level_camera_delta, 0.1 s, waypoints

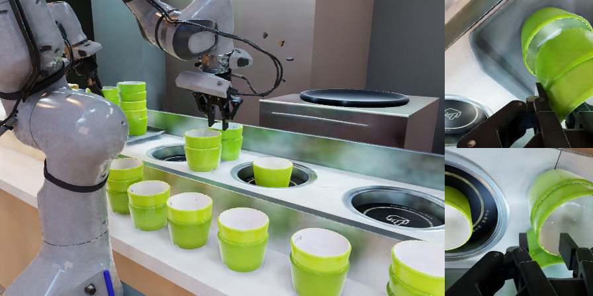R -12 206 1000, 2 93 36, -89 -15 44, 40. L -428 187 1322, 28 93 25, -24 -19 95, 17. Camera 345, 0 27 96, 100 0 0

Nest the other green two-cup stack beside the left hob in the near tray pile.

R500510505500500500499 L500510500500500499483
